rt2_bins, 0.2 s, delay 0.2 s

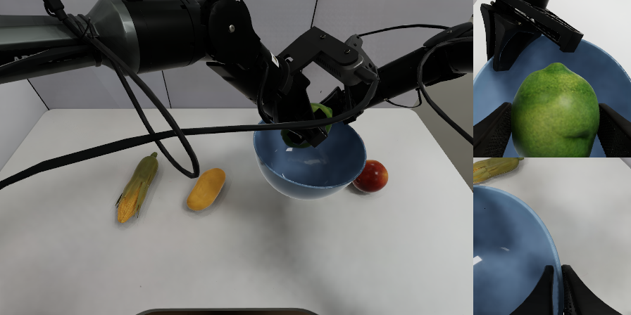R 401 -176 194, 17 72 -68, 89 -40 -20, 5. L 308 -125 258, 24 -62 -74, -93 -37 0, 67. Camera -5 -10 533, 65 0 -76, -1 -100 0

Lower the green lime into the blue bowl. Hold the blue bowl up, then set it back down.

0 128 128 128 128 128 128 255 129 125 113 136 131 128 187
